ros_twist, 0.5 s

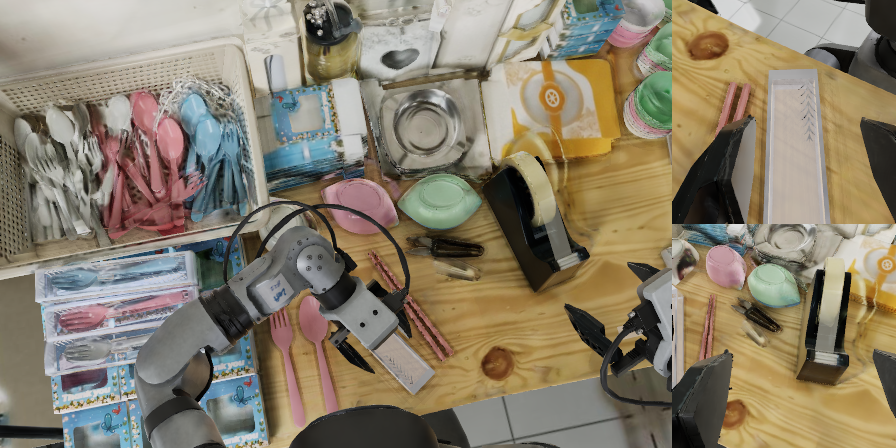R 166 -280 205, 74 32 -60, 37 -93 -3, 80. L 157 -52 58, -67 -47 -58, -55 83 -3, 59. Camera 106 23 907, 25 -5 -97, -18 -98 0

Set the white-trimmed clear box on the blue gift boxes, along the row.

right_twist: {linear: {x: 0.000, y: 0.000, z: 0.000}, angular: {x: 0.00, y: 0.00, z: 0.00}}
right_gripper: {position: 0.080}
left_twist: {linear: {x: 0.003, y: -0.010, z: -0.037}, angular: {x: 0.05, y: 0.01, z: 0.00}}
left_gripper: {position: 0.058}
